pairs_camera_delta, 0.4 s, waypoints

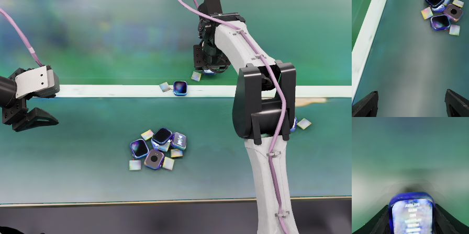R 101 -155 901, 1 20 98, 100 -3 0, 40. L -277 -21 645, 53 26 80, 28 84 -46, 67. Camera 715, 6 -50 -86

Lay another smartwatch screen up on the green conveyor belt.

R: position x=+0 y=-1 z=+3 rotation rx=+0.9 ry=+0.2 rz=+0.7 grip=-10 | L: position x=+0 y=+0 z=+0 rotation rx=+0.0 ry=+0.0 rz=+0.1 grip=+1
